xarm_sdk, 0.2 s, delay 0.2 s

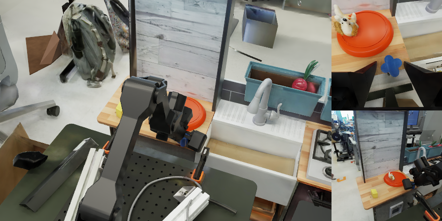R 512 3 28, 59 -9 -80, -14 -99 1, 63. Camera -311 -283 982, 66 29 -69, 40 -92 1
arm.set_servo_cartesian([512.5, 2.8, 28.1, 179.5, -36.4, -8.0])
arm.set_gripper_position(621)

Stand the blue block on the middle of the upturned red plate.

arm.set_servo_cartesian([513.3, 3.2, 29.0, 179.5, -36.5, -8.5])
arm.set_gripper_position(564)
